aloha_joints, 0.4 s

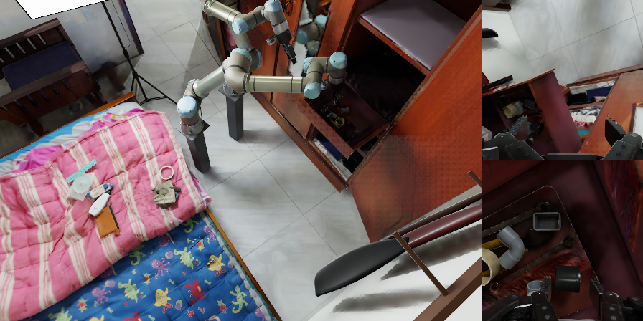R joints 119 -47 35 -91 -86 -19, 655 327 519, 15 17 -97, -76 66 0, 47. L joints 78 -129 114 -110 -86 -66, 366 286 639, 58 -4 -82, -67 55 -50, 88. Camera 976 -817 1888, -30 33 -89, 75 66 -1
[1.365, -2.259, 1.987, -1.923, -1.499, -1.145, 1.00, 2.069, -0.826, 0.614, -1.591, -1.495, -0.336, 0.54]

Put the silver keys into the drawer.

[1.365, -2.259, 1.987, -1.923, -1.499, -1.145, 1.00, 1.991, -1.056, 0.822, -1.592, -1.490, -0.332, 0.54]
